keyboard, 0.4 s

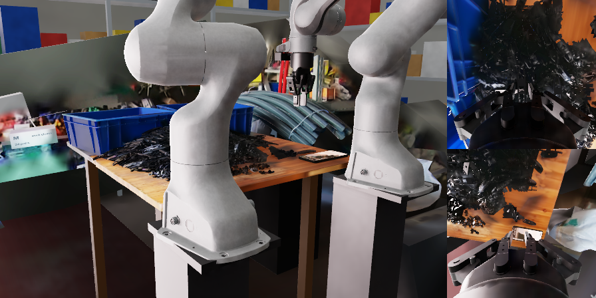R 258 144 1346, 0 100 -1, 72 1 70, 30. L -36 235 1416, -12 98 17, 57 21 -79, 32. Camera 337, 0 23 97, 100 0 0

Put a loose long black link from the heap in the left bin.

R> x1 L> a1 f11 w2
